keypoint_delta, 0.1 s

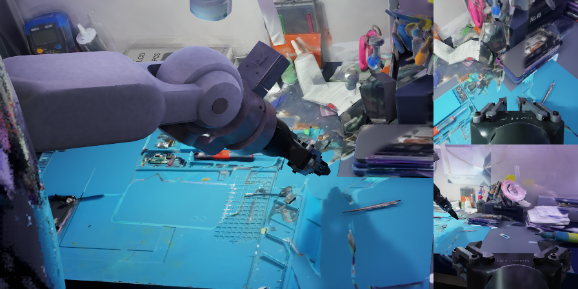R 153 738 516, 8 27 96, 100 -1 -8, 102. L -45 807 817, 38 85 37, 60 7 -79, 20. Camera 852, -16 66 73, 97 23 0

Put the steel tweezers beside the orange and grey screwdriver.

L510497494499504480514506480
